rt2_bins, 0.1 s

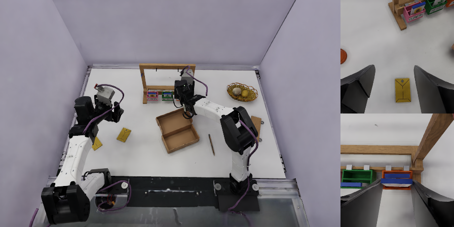R 481 -59 124, 88 1 -48, 0 -100 -1, 43. L 319 268 199, 82 -37 -43, -41 -91 1, 66. Camera -149 10 974, 50 0 -87, 1 -100 1

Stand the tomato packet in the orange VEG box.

0 128 128 128 128 128 128 169 128 128 128 128 128 128 68
